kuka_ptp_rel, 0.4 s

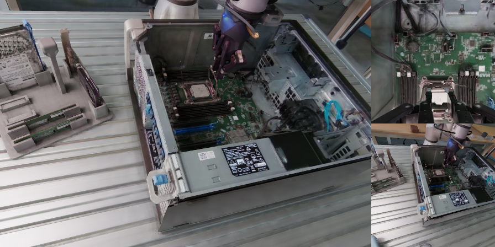R joints 69 -107 140 -125 -92 69, 334 12 102, 0 0 -100, 100 0 0, 24. Camera 737 -264 497, -52 30 -80, 27 95 18

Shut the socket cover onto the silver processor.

PTP_REL {A1 -4.23, A2 3.15, A3 2.12, A4 -5.27, A5 0.58, A6 -4.23}
GRIP(46.9)
